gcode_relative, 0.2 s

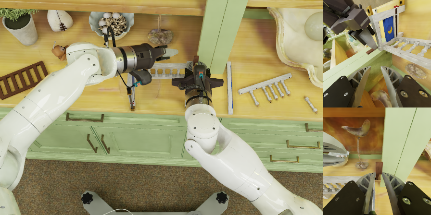R 621 -132 150, 93 -1 -36, -2 -100 0, 14. L 631 -58 194, 41 -79 -46, 27 58 -77, 23. Camera 85 -26 1048, 40 0 -92, 0 -100 0

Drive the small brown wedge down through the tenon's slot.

T1 G91 G1 X-0.3 Y0.2 Z-0.8 A0.0 B0.0 C0.0 S0.0
T2 G91 G1 X0.0 Y0.0 Z0.0 A0.0 B0.0 C0.0 S24.0
